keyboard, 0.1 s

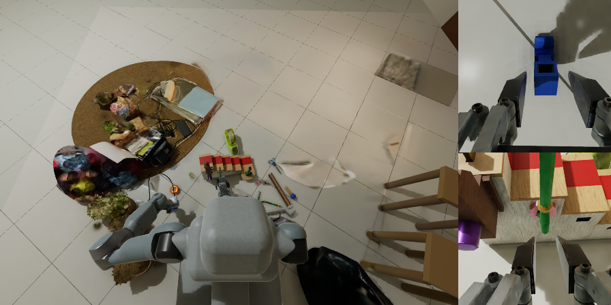R -35 1264 361, -12 70 70, 98 -1 19, 21. L -396 1417 177, 0 100 0, 28 0 -96, 41. Camera 1453, 2 91 41, 100 -2 0

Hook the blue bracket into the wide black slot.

L> x1
